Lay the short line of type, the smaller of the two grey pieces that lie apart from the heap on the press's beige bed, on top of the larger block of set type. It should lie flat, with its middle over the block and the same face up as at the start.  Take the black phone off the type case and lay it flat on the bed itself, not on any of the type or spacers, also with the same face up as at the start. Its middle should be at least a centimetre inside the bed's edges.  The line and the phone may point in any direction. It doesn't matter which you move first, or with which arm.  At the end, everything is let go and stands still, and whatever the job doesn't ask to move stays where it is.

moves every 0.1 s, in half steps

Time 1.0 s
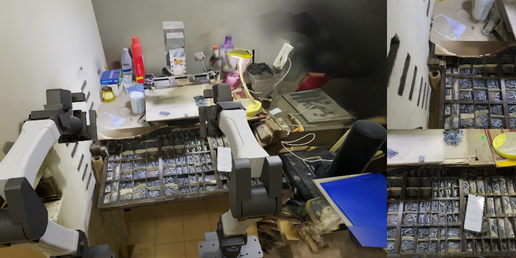C539 R518645421492569572599500511074 L402641408490567574599499514073

R492504517503500501500
R482508532
R471518552504500500487
R459532564503500501487
R458540567500500500500
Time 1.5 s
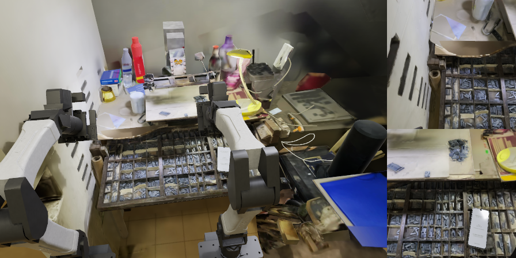C539 R513645430489563577599501513060 L402641408490567574599499514073

R460538568500502500492
R462534572502504499488
R460534572502504499500
R470532555500504500500
R470534555500504500489
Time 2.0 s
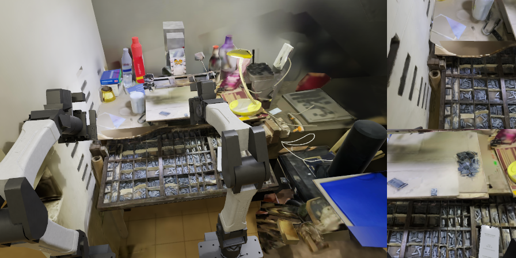C539 R506648444488559580599501514046 L402641408490567574599499514073

R466534561502504499490
R457536571504502498500
R467540554
R470540551499502498490
R472534550502504499491
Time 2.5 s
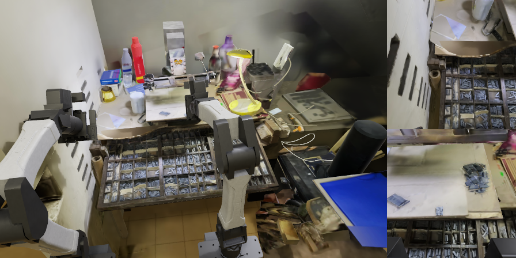C539 R499651457488554583599501514031 L402641408490567574599499514073

R469532549
R474538540497502499500
R480536533
R486534524
R485532520497502497500
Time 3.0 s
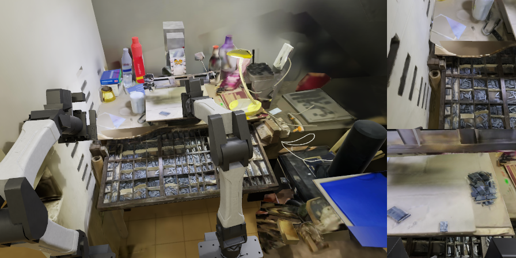C539 R495652464487552585599501514032 L402641408490567574599499514073

R484530518
R484532518497502499500
R486534517
R488534516
R487534519
